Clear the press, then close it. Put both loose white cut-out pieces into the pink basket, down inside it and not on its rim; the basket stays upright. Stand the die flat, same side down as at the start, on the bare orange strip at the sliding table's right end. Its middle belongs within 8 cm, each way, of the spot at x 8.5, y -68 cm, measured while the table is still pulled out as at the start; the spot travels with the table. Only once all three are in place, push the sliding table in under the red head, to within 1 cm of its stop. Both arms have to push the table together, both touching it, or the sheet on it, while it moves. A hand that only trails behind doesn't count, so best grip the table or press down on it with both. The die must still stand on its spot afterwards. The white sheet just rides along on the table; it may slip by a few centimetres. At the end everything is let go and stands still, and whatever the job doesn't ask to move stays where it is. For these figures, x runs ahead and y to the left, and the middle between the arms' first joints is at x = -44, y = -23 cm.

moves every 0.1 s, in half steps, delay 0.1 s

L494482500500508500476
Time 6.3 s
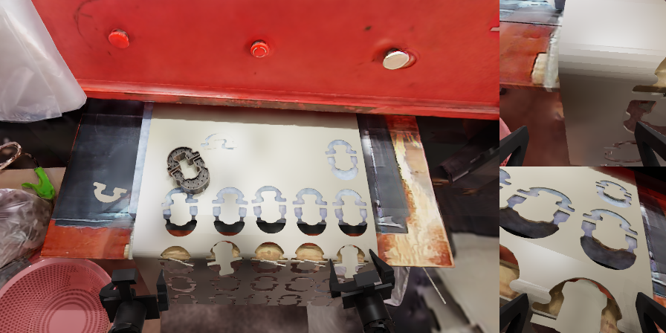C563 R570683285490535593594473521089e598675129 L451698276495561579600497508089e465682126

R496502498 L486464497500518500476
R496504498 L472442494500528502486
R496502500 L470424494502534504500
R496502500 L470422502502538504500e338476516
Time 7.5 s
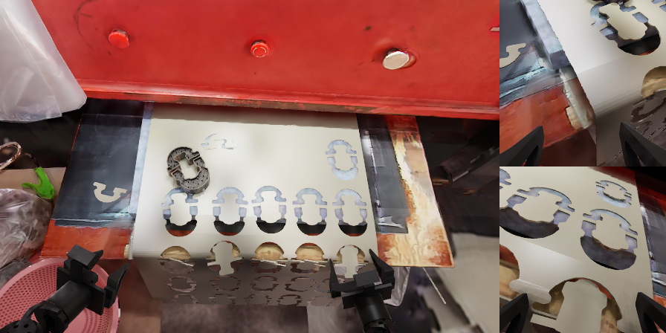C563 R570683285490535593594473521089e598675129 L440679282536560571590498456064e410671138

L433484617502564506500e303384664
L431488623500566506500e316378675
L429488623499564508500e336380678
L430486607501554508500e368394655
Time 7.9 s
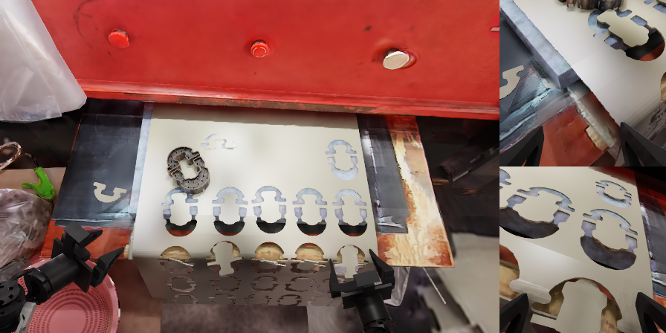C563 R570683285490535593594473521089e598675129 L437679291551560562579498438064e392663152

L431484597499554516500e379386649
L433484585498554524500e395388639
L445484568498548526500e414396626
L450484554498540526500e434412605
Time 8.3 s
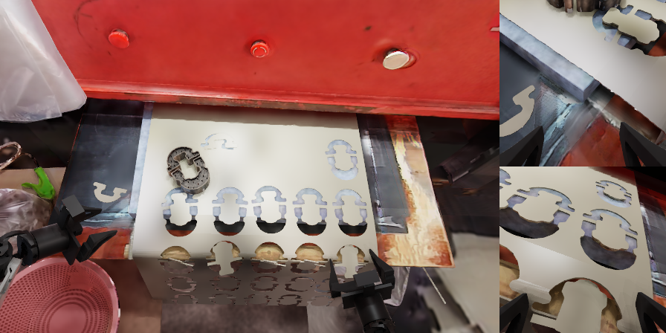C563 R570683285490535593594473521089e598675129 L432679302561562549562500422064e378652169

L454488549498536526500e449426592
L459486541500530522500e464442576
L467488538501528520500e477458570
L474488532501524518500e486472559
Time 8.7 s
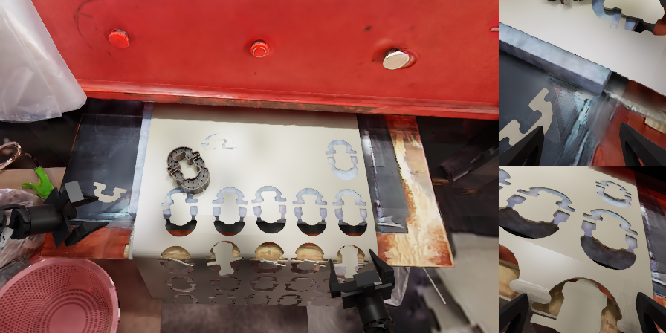C563 R570683285490535593594473521089e598675129 L428679307562570536546505412064e372644181

L478488530501524516500e494482558
L484488529501520514500
L486488529501520514500
L490488525501516510500
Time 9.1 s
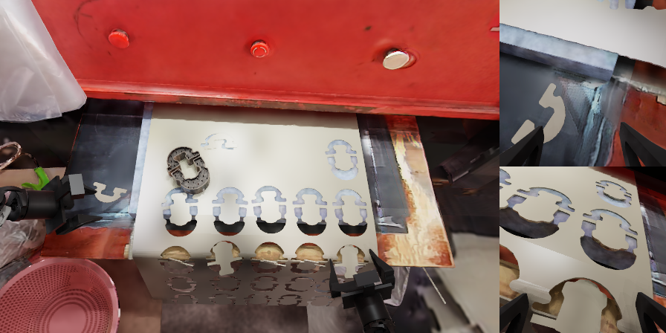C563 R570683285490535593594473521089e598675129 L424680310559576526532507405064e370641190

L490486527501516510500
L494492522501514508500
L492494527501520512500
L490494531499528516500
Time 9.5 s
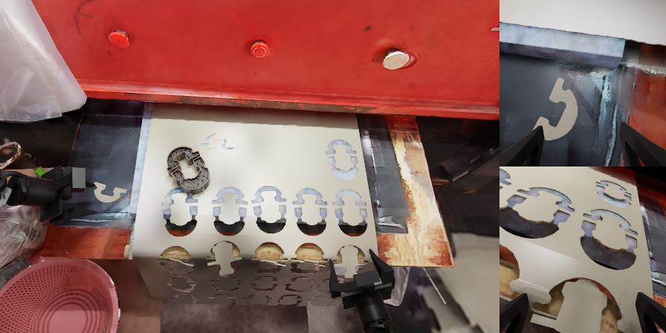C563 R570683285490535593594473521089e598675129 L422679314556581518519509402064e371640198

L487498539499532520500
L489492543501536520500e522502580
L491496539500538522500e520494578
L491502535498538522500e519490572
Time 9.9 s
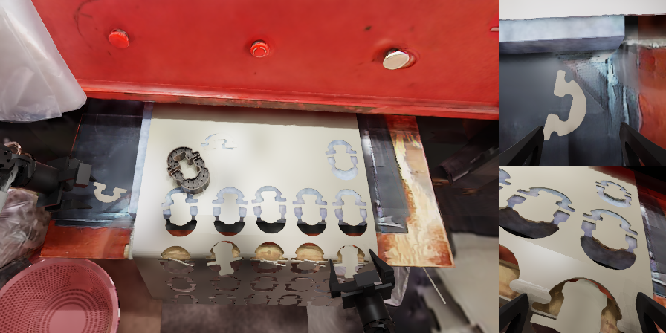C563 R570683285490535593594473521089e598675129 L419681318548588506499507400064e374641208

L494498528501526514500e510486551
L498498522501514508500
L499502512502508504500
L497510508500506504500
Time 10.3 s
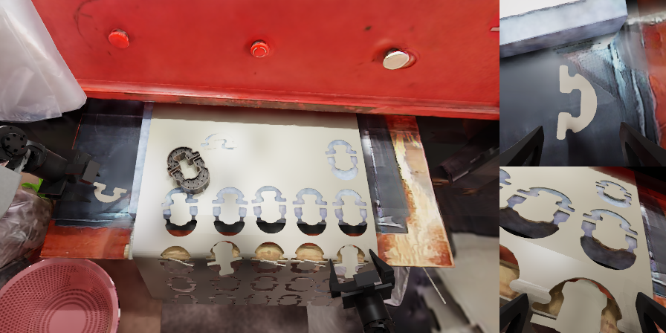C563 R570683285490535593594473521089e598675129 L419682322540592498483506402064e376640216

L500516504500506504500e495484510
L506520502498506502500e495482510
L499506508502504502500
L493490514
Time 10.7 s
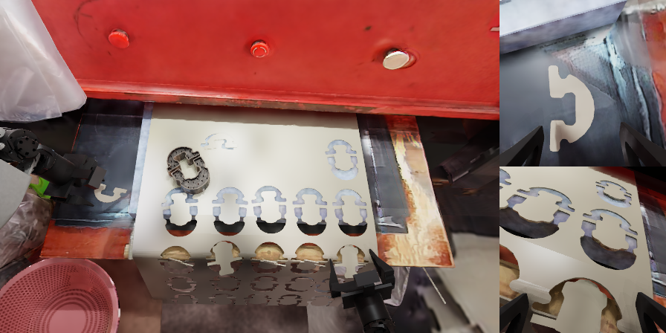C563 R570683285490535593594473521089e598675129 L419687321538592494477503403064e376638218

L495494508
hold
hold
hold
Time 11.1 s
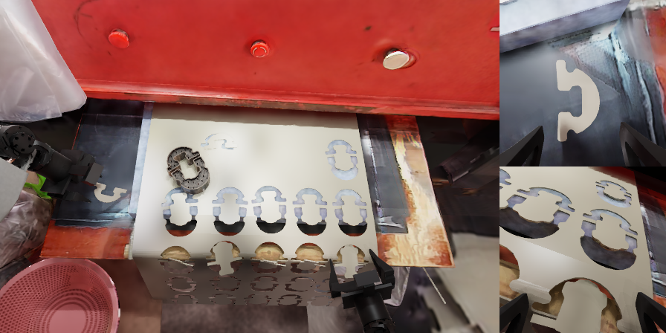C563 R570683285490535593594473521089e598675129 L418685322537593496478504403064e376638219

hold
L514508499
L528516498
L530524498
L530526498
L524526498e500496504
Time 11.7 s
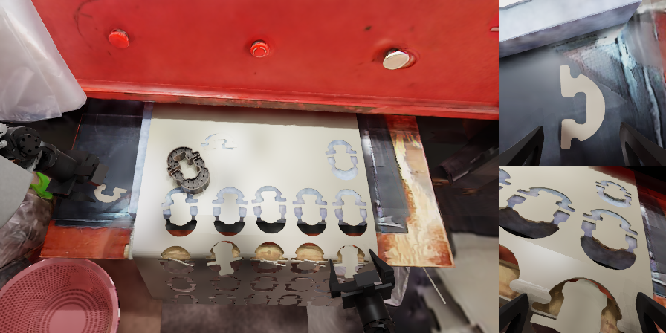C563 R570683285490535593594473521089e598675129 L421687323537593497478505403064e376638219

L518524495e496492502
L512514497498498500500
L500500500500500500500
L500500500500500500500
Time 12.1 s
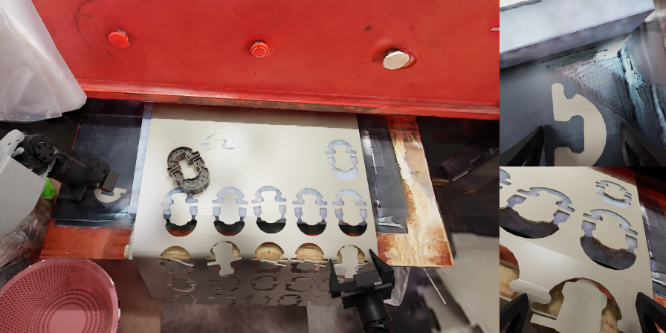C563 R570683285490535593594473521089e598675129 L424693322537593495478504403064e377639220

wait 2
L502506498
L502512498
L500516500
L500512500
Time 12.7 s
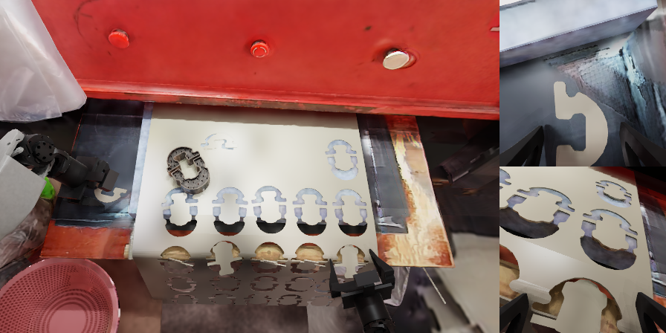C563 R570683285490535593594473521089e598675129 L423693322537593496478504403064e377639220

L502506500
L504504498e496492500
L504504498e496492500
L502506498
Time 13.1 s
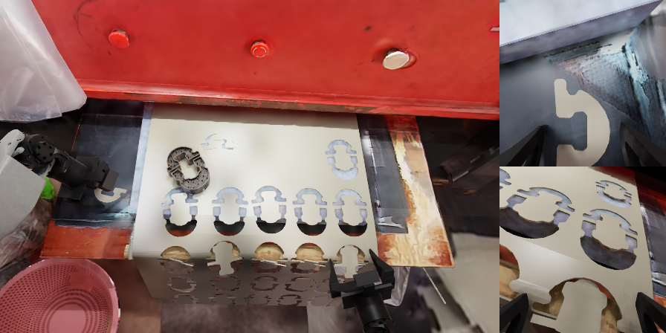C563 R570683285490535593594473521089e598675129 L423693323536593496478504403064e377639220

L502504498
L504502498
L502504498
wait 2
L508498497
L515492493
L510502495
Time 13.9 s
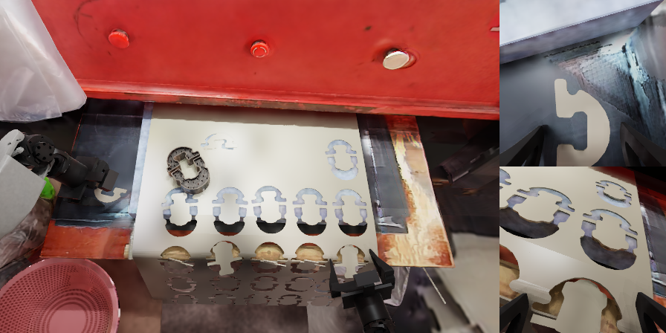C563 R570683285490535593594473521089e598675129 L423693323536593496478505403064e376638220

L508508495
L502512498
L502512498
L504510496
L504510496e498496500
L504510496e498494500
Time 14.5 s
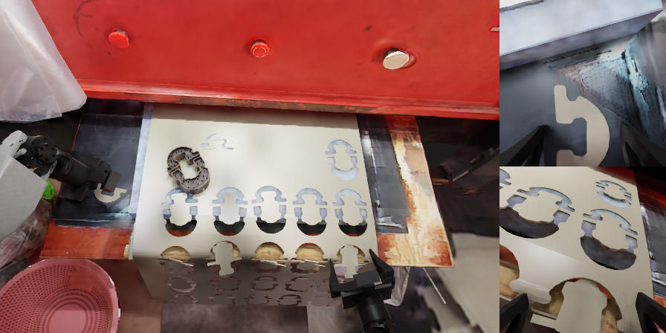C563 R570683285490535593594473521089e598675129 L424693322536593497478505403064e376638220

L504510498
L504510498
L504510498
L504510496
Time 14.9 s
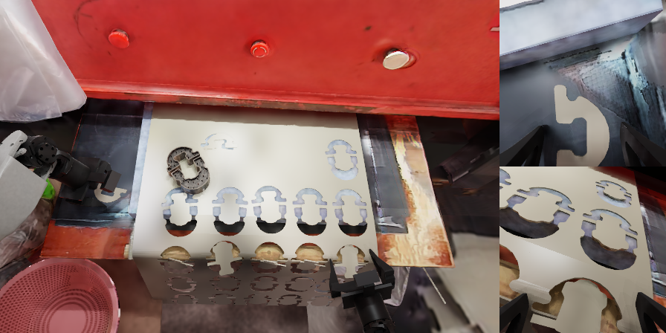C563 R570683285490535593594473521089e598675129 L424693322536593497478505403064e376637220

L504510496
L504510496
L504510498
L504510496
L504510496
L504510498
L504510498500498498474
L504510496500498498474
L504510502502498498485
L508508503502500500494
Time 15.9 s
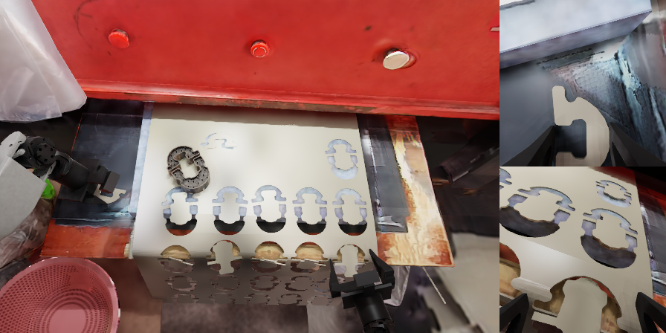C563 R570683285490535593594473521089e598675129 L424694321537593496478504402044e375637219

L508510501500500500494
L506510500500500500494
L506492500500500500504
L506472500
L504446502
L502422502
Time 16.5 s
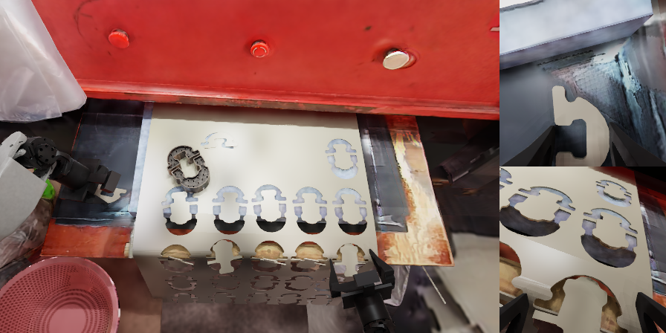C563 R570683285490535593594473521089e598675129 L425693321537593496479504402045e375636219

L496436506
L489460509
L492486501
L496496496
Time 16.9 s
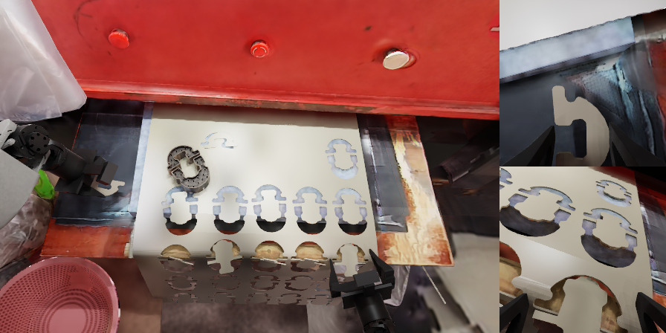C563 R570683285490535593594473521089e598675129 L426684322537593497478506403045e374634220

L496496498
L496496500
hold
hold
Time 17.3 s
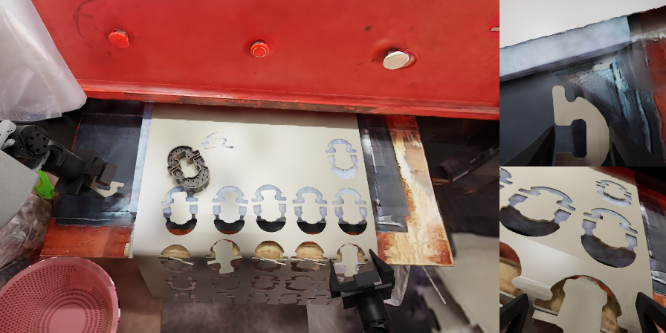C563 R570683285490535593594473521089e598675129 L426684322537593496478505402045e374633220

hold
R490486497498492506461 L491498481500498498500
R480474495495484510461 L483498463498494494500
R474460496493478514474 L468500443496490494500
R472454500493476516495 L461504435494488494500
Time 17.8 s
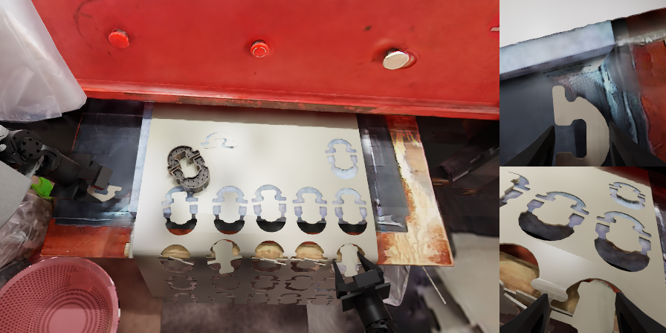C563 R567681284480538590593479529051e600675130 L424683317540592496481504402045e372631215

R466456503493472516500 L461504431494490494500
R465456507493472516500 L465504431496490494500
R463462509493474516500 L465504433496490494500
R461464513493474516500 L465502431494490494500
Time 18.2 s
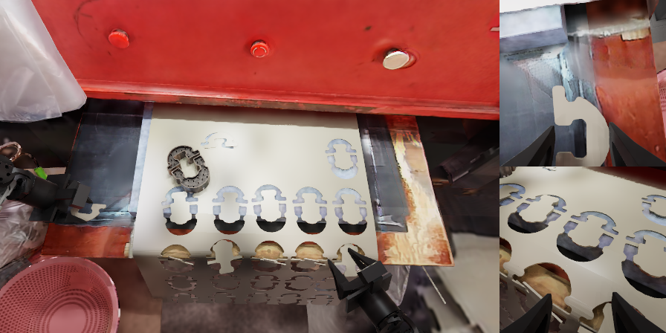C563 R559674284459540582588493547050e607677137 L418683305546589497489502401045e365624203

R459470515493472518500 L463502431494490494500
R460474521493474516500 L463502431496490494500
R460484525491474515500 L463502431496490494500
R456486527491474515500e534520585 L463502431494490496500
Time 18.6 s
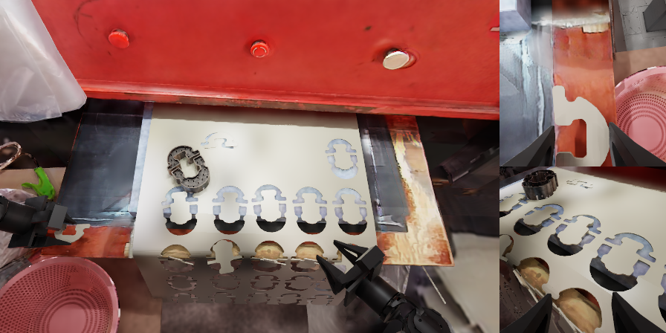C563 R550668286439538570577507563050e612681149 L412682293551586498496500400045e361612191

R452488528493478512500e531518589 L463502429494490496500
R451490532494482506500 L465500431494490494500
R449492534494490496500 L465500431494490494500
R445490534495496490500 L463500433496488494500
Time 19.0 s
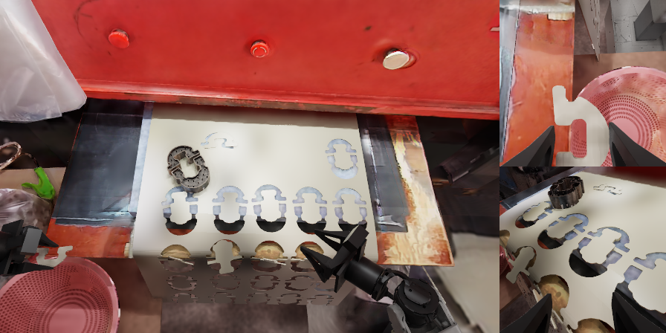C563 R541667290428538558567517573050e617685165 L406682280556583499503497400045e358598181

R445488534495498488500e499518596 L467502433496488494500
R445484536495498488500e542494615 L465504433494490494500
R449486536495498486500 L467510435495488492500
R453490539497498482500e601446656 L471516438495486490500
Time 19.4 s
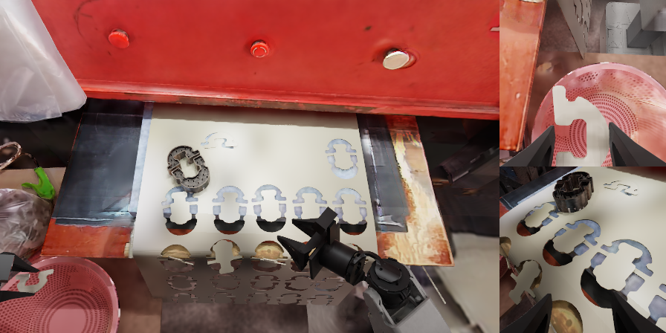C563 R529666295429545554567517573050e618688182 L400683267561579501510493401045e359585174

R449492540496498480500e588438669 L472528440495486490500
R441492542494498479500e569434682 L474536446495486490500e504470494
R434492545492498477500e552428694 L477546454495486490500e502488502
R428492551490498475500e535420707 L479558454493484489500
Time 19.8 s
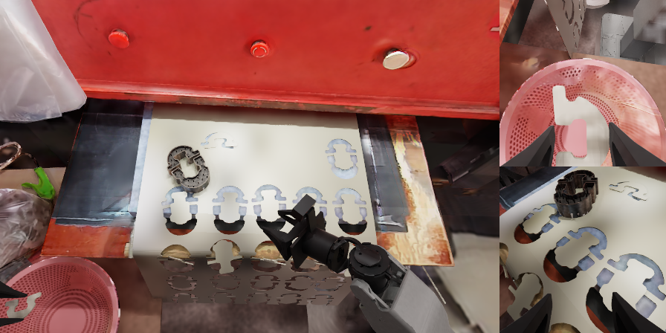C563 R521664299431551552566515573050e628682202 L396688256567574504518488402045e360578170

R424492556490498473500e520414720 L485568461492484493500
R415492560488498469500e505404731 L494570473494484496500
R409492565488498467500e490394740 L503572490500480504500
R403490569487498465500e477382751 L504574494499478514500
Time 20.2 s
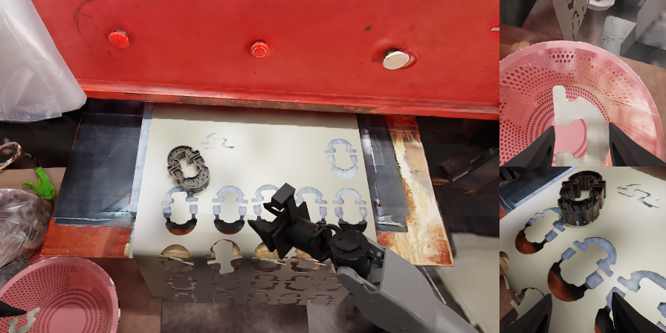C563 R513664303433556549566514574050e630677218 L392700249569572510530484406045e359580171

R396490572487500461500e463372756 L505574490497478520500
R390488578485500459500e447364759 L510572495499480518500
R386488582485500457500e428356761 L514574499499480516500
R377486585485500455500e412348760 L514576497499480516500
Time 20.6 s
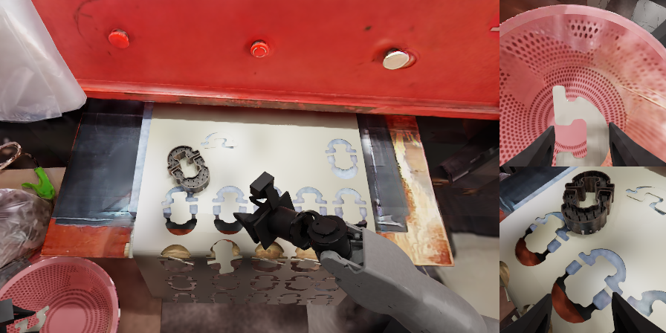C563 R506663306436562546566513574050e628671234 L391715249556581520547489413045e359585172

R371484587485498453500e396340759 L516574497499480516500
R388484580487500457500e412338734 L514546497499490508500
R384482582487500455500e399334729 L514546499499490508500
R381482585487498453500e385332722 L508558501499484514500
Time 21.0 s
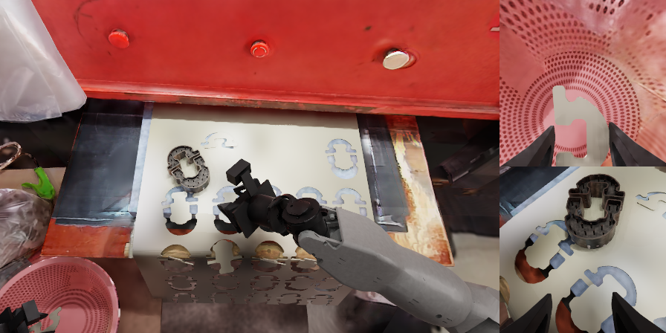C563 R497663311440568542566512574050e623665249 L393727249545586525558493419045e359592173

R375480589488498451500e370328715 L506572500499478518500
R375480587487498453500e365324702 L518574495497484510500
R379480585489498453500e366324689 L516564495498490506500
R388480580489500455500e371324671 L508548501500492506500
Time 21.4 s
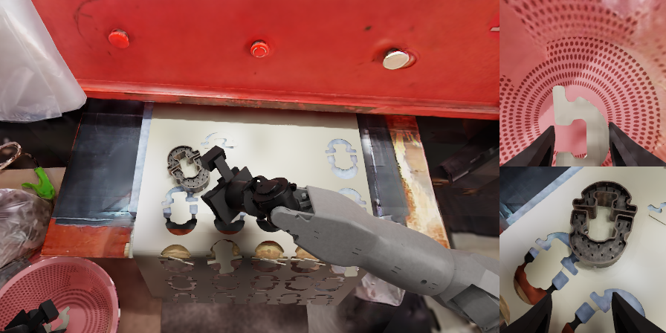C563 R488663316445575538566510575050e616655264 L394739249534590529567498426045e359599174

R407480569493500461500e393330648 L502528502502496504500
R423488562495500465500e410340626 L500522500
R440494554496502472500e426352605 L500524500
R454500547500502476500e443366586 L500526500
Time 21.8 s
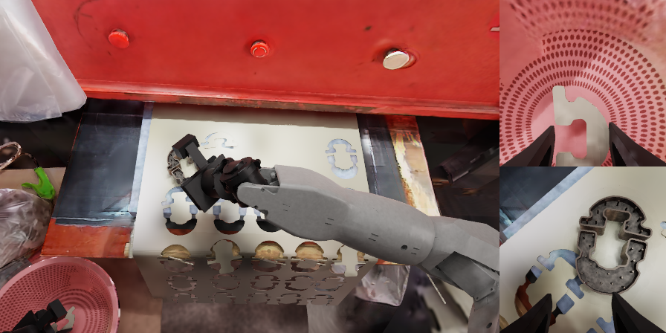C563 R478664320453582534565507575050e607643277 L394744249531591530569500428045e359604175

R467502540499502482500e457382567 L508524501
R477502534501502486500e470398552 L506520500
R484500527503502490500e479416539 L502518500
R490498521e486434527 L500518500
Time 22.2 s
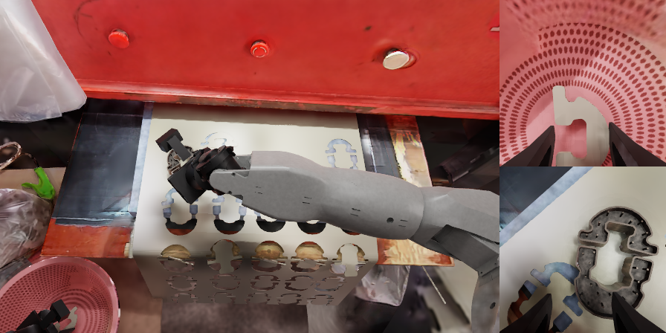C563 R474667324461586532566502575050e601629286 L394748249531590530570500428045e360608176

R493496512 L502518500
R495494508 L502512500
Re498486506 L504506500
R498504500e498486504
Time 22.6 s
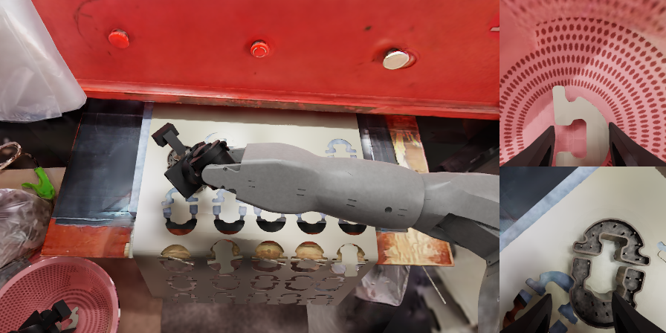C563 R472666326462586534566500575050e600621289 L394750249531590530570500428045e360610176

hold
R498492504
R498494502
hold
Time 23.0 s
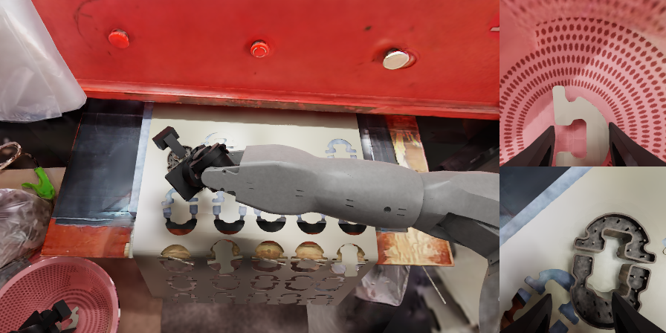C563 R473667326463587533566500575050e600620289 L394750249531590530569500428045e360610176

hold
hold
hold
R491508509 L500500500500500500521
R483516519 L500500500500500500521
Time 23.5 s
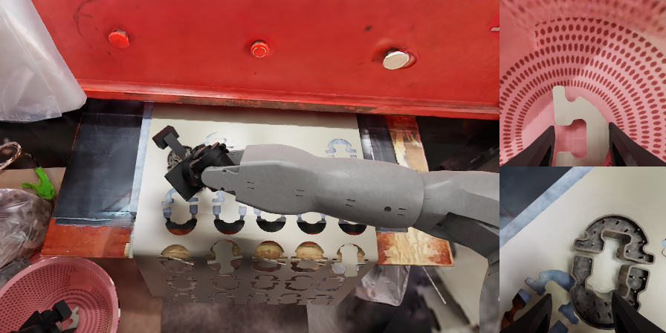C563 R472667326462586533566500575050e599620290 L394750249531590530569500428047e360610176

R476530526e471472514 L500500500500500500515
R476538522e471468516
R489524517
R491504515
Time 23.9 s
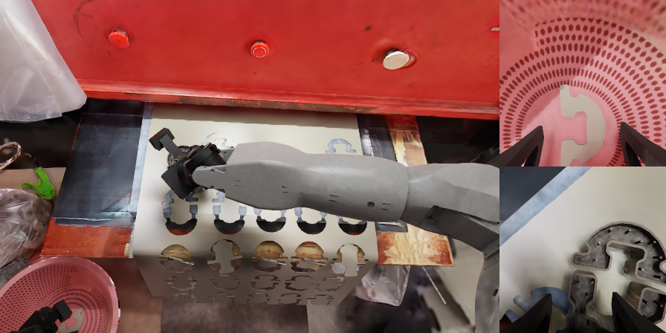C563 R469674329463587532566500575050e595617291 L394750249531590530569500428064e360610176

R498520504
R500528502e496502502
R500524500e496500502
R500522498
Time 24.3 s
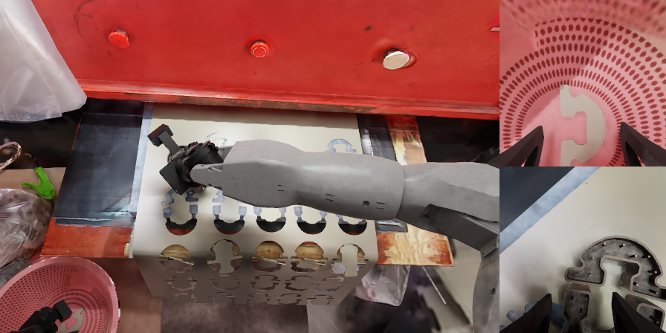C563 R468676331462586534567500575050e594617291 L394750249531590530569500428064e360610176

R500516500
R500516500
R500518498
R500520496
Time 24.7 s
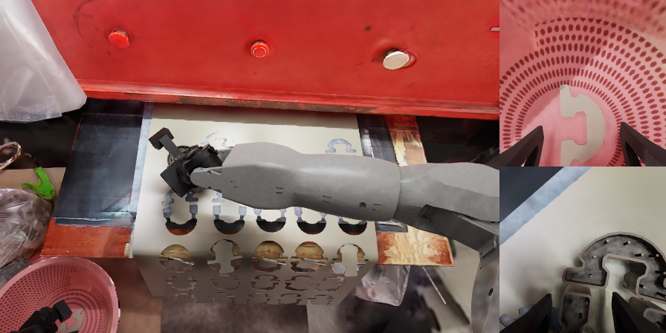C563 R468678332462586534567500575050e594617291 L394750249531590530569500428064e360610176

R500516496
R502510498
R500504500
R500504500
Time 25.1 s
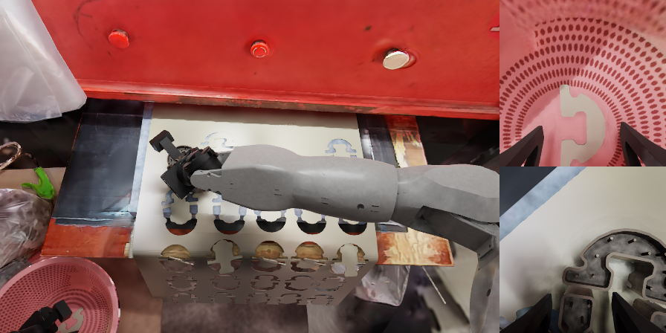C563 R468680331462586534566500575050e593618291 L394750249531590530569500428064e360610176

R500504498
R502504498
R502504498
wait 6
R500500500498500500460
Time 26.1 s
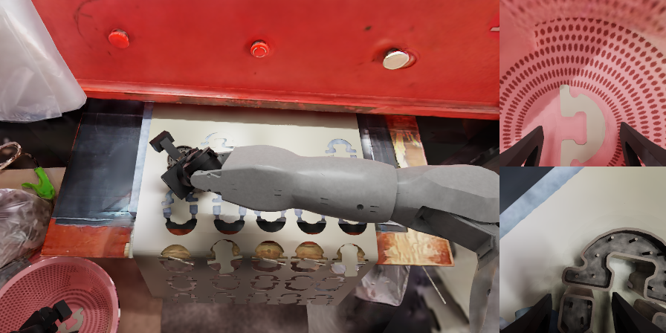C563 R468680331462586534566500575050e593619291 L394750249531590530569500428064e360610176

R498500500498500500460
R500500500500500500463
R502500502500500500473
R502500502500500498473
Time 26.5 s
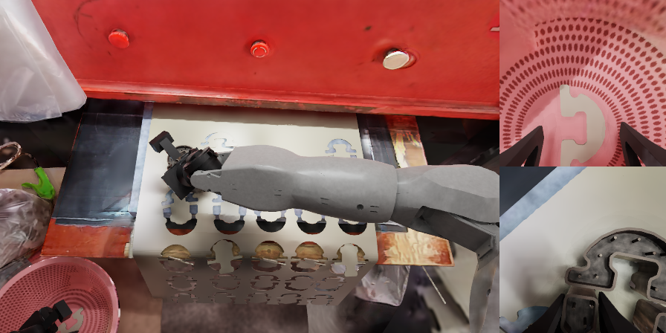C563 R467680331462586533566501575028e593618291 L394750249531590530569500428064e360610176

R500500500500500500473
R500482502
R500466502
R500446500
R500426502
R495434508504500502474
